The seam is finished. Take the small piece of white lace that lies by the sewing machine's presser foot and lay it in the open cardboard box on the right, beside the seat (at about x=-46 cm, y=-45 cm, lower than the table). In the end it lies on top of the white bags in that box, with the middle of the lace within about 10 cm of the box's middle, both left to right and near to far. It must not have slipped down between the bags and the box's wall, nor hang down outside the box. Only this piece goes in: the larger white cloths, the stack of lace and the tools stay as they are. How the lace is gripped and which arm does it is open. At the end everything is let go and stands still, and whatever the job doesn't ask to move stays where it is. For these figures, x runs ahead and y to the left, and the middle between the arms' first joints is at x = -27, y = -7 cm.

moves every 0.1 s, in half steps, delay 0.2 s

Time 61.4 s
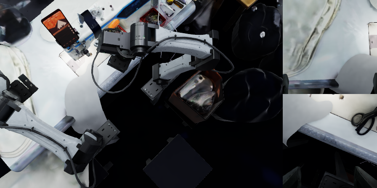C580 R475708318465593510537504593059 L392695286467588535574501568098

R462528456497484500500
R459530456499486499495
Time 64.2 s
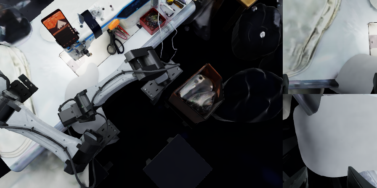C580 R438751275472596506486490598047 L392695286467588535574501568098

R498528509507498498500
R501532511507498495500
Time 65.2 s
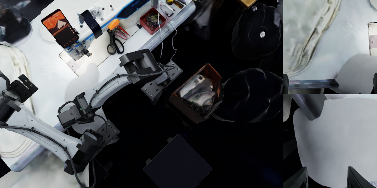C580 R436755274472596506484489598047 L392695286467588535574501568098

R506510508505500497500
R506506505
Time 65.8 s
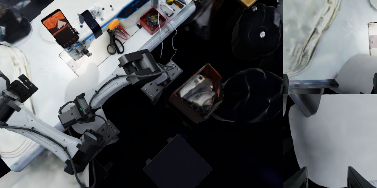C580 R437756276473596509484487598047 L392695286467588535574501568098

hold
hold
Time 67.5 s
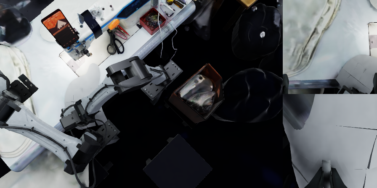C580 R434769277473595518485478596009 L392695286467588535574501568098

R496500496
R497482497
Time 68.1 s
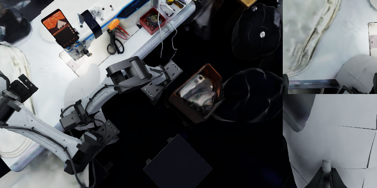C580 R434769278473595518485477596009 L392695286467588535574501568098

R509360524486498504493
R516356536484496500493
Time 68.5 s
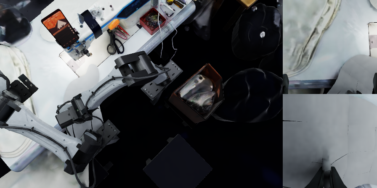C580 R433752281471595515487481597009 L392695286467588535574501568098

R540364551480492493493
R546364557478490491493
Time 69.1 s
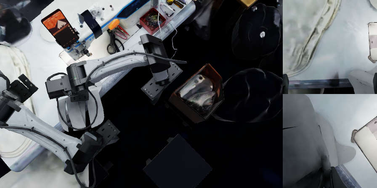C580 R437723296472596504488492599008 L392695286467588535574501568098

R537456503487488494493
R531476492490488496493
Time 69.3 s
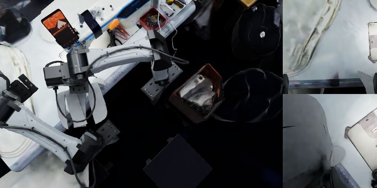C580 R439717300474596501487496599008 L392695286467588535574501568098

R522478490493492499493
R514476491492492503493
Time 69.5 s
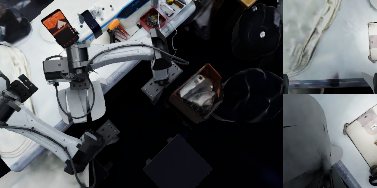C580 R441717300477597500486497599009 L392695286467588535574501568098

R512476492492494503493
R508476494493496505493
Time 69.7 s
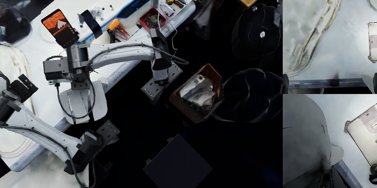C580 R441717300478597499485497599009 L392695286467588535574501568098

R505478494496496504493
R501488496
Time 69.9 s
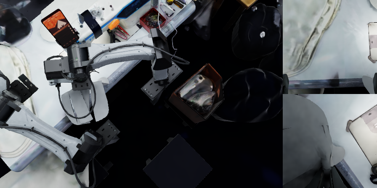C580 R442715299477597496483500598009 L392695286467588535574501568098

hold
hold
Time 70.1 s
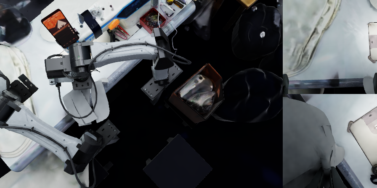C580 R443713299475597496482500598009 L392695286467588535574501568098

R499504501
R499504501
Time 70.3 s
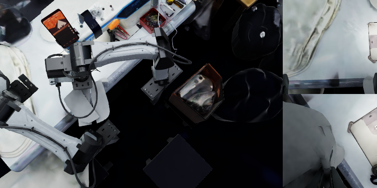C580 R443713299475597495482500598009 L392695286467588535574501568098

hold
hold
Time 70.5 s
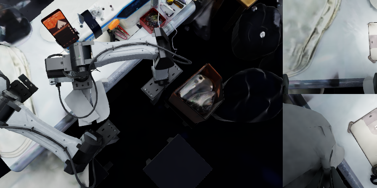C580 R443713299475597495482500598009 L392695286467588535574501568098

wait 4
R522498517504500501493
R547492534509498502493
R550490534509498502493
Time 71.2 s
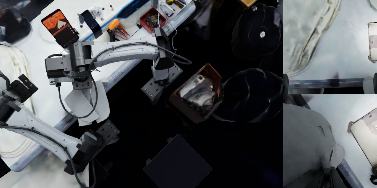C580 R443713299476597495482500598009 L392695286467588535574501568098

R561478543512498505493
R564478548514498505493
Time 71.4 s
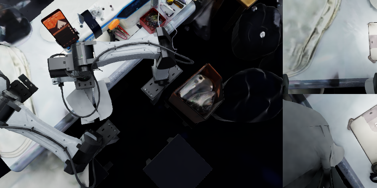C580 R447713301476597496481499598009 L392695286467588535574501568098

R577486558516498500493
R561492549514498499493
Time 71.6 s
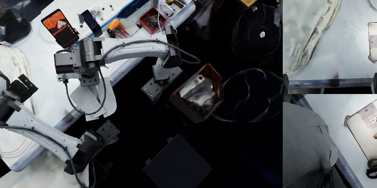C580 R451711304473596498480497598009 L392695286467588535574501568098

R561492549514498499493
R565492550517498499493
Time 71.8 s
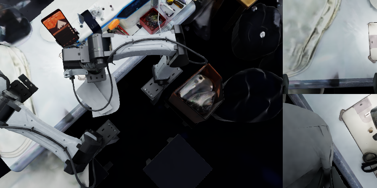C580 R457709308472596501481494598009 L392695286467588535574501568098

R576492559517498499493
R562490547514498499493
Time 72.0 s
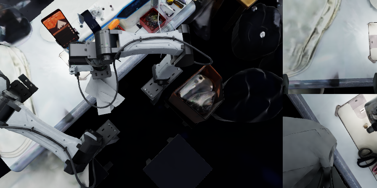C580 R462708312472596504480490598009 L392695286467588535574501568098

R564490548515500498493
R565494550517500496493
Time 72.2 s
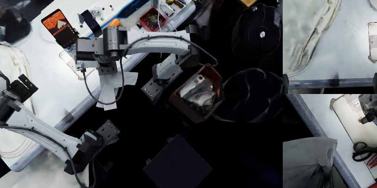C580 R467706315470595507481487597009 L392695286467588535574501568098

R576496559518502495493
R562496547514500496493
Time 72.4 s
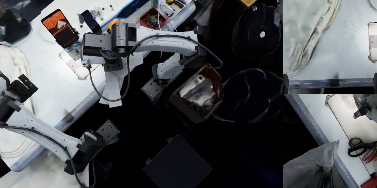C580 R470706318470595509481485597009 L392695286467588535574501568098

R562494547515502498493
R563498550515504495493
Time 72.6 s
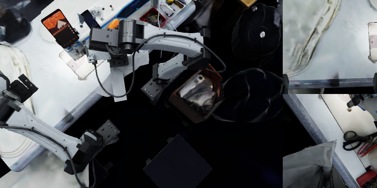C580 R476704322469594513483481597009 L392695286467588535574501568098

R570498559518506495493
R558498546515504495493
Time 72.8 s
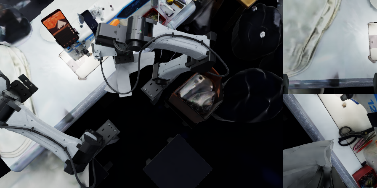C580 R479703326469594516485479596009 L392695286467588535574501568098

R558498546512506495493
R560500550511510494493
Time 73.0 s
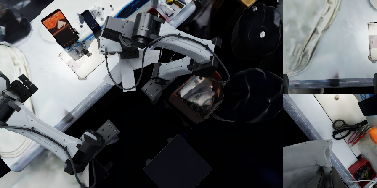C580 R485702331469593521489475596009 L392695286467588535574501568098

R566500561511516494493
R549502541510506495493
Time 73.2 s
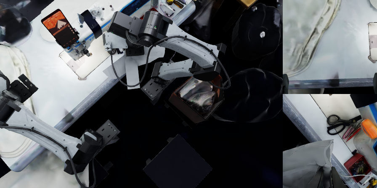C580 R489701335470592526493471596009 L392695286467588535574501568098

R548502537505506497493
R549502541503510497493
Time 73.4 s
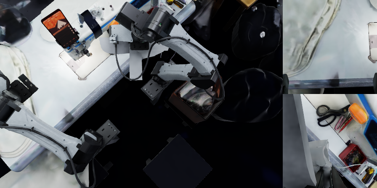C580 R495701341474591532501468595009 L392695286467588535574501568098

R558500552501518499493
R536502535501508499493
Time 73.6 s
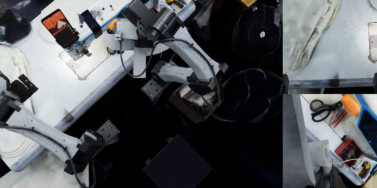C580 R500700344475591535506466594009 L392695286467588535574501568098

R532500533500506500493
R535498542500510503493
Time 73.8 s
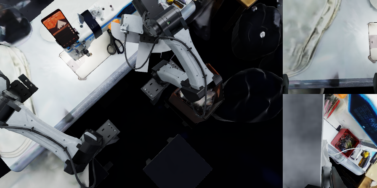C580 R506700348480591537515465593009 L392695286467588535574501568098

R543496551499520504493
R543494557502522504493
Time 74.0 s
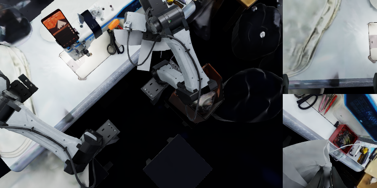C580 R509701350482591537518466592009 L392695286467588535574501568098

R543490560502524504493
R533490550503518505493
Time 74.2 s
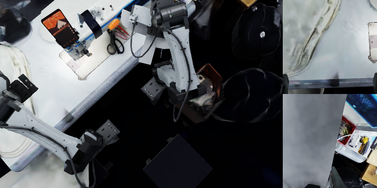C580 R514701354486592537527467591009 L392695286467588535574501568098

R543492548503526505493
R551496545503532505493
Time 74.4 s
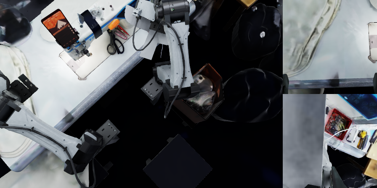C580 R518701358490592538535468588009 L392695286467588535574501568098

R539496534503526505493
R543498530503528505493
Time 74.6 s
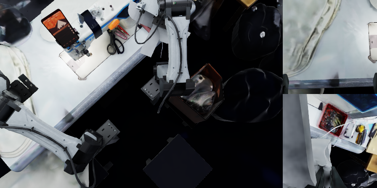C580 R523701361492593537542470585009 L392695286467588535574501568098

R553498525505532507493
R571504523503544508493
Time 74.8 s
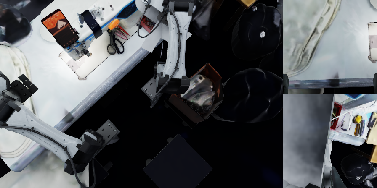C580 R526702363495593537548470582009 L392695286467588535574501568098

R576508517501546508493
R574514507501546508493
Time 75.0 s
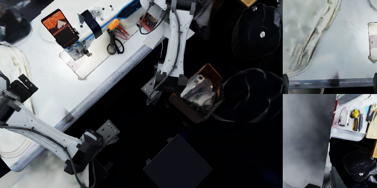C580 R534702364500593537561471573009 L392695286467588535574501568098

R575520497499546510493
R573526484499548513493
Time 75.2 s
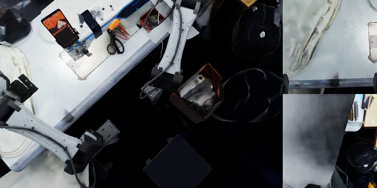C580 R539703365503593536568472567009 L392695286467588535574501568098

R571532477498548514493
R544526486499532513493
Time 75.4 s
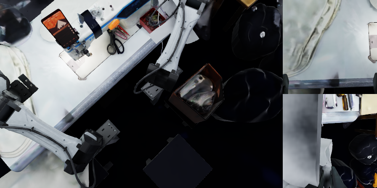C580 R546704363507593535577473557009 L392695286467588535574501568098

R541530483499532513493
R547536477499536513493
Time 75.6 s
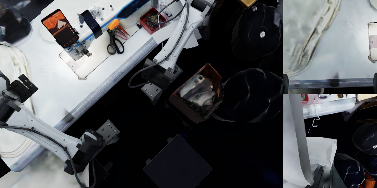C580 R552706360509594533585475547009 L392695286467588535574501568098

R536530481501530511493
R537534476501532511493
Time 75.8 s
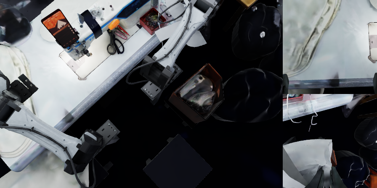C580 R555708358509594532589477541009 L392695286467588535574501568098

R539540473502536513493
R531534477502532513493
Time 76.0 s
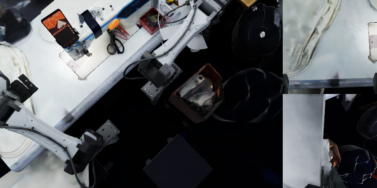C580 R559710356511595530592479534009 L392695286467588535574501568098

R532538472504534511493
R534542471505538512493
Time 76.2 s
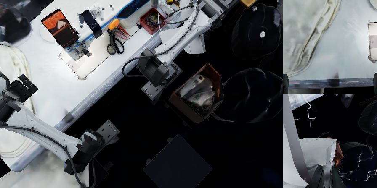C580 R563714352511595528596482523009 L392695286467588535574501568098

R527538476505532512493
R528540471505534512493
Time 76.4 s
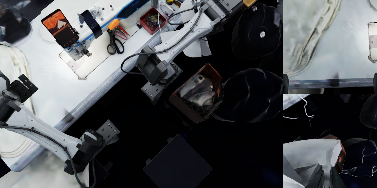C580 R565717350511596527597484516009 L392695286467588535574501568098

R531544468506538511493
R523542475506532511493
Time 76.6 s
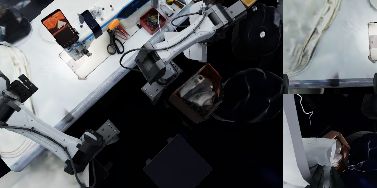C580 R568720346512596526599486505009 L392695286467588535574501568098

R525546469505534512493
R528548469506536511493
